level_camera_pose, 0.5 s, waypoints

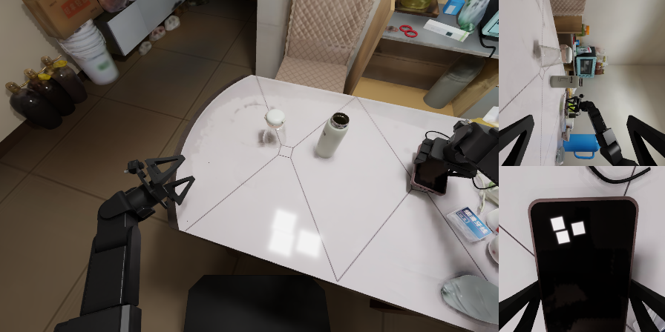R 549 578 337, 11 98 13, 87 -3 -49, 88. L -160 473 265, 76 0 65, 0 -100 0, 99. Base. Camera 633, 0 86 51, 100 1 0
R637644334511598513587497451088 L460618316576500565500400500099 B500500500

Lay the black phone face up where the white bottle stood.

R589641322510598516590498456072 L460618316576500565500400500100 B500500499
